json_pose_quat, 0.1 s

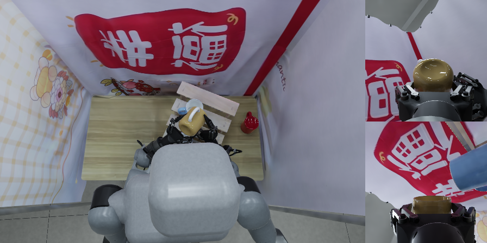R 332 -99 386, 72 43 54, 21 61 -76, 89. L 306 -77 398, 38 -75 55, -69 -62 -37, 84. Camera 23 -17 1331, 29 -2 -96, -6 -100 0
{"right": {"position": [0.332, -0.099, 0.386], "rotation": [0.838, -0.357, 0.318, -0.262], "gripper": 0.089}, "left": {"position": [0.306, -0.077, 0.398], "rotation": [0.278, 0.338, -0.335, 0.834], "gripper": 0.084}}

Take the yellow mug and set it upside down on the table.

{"right": {"position": [0.322, -0.112, 0.371], "rotation": [0.835, -0.360, 0.321, -0.264]}, "left": {"position": [0.292, -0.053, 0.405], "rotation": [0.273, 0.349, -0.330, 0.834], "gripper": 0.069}}
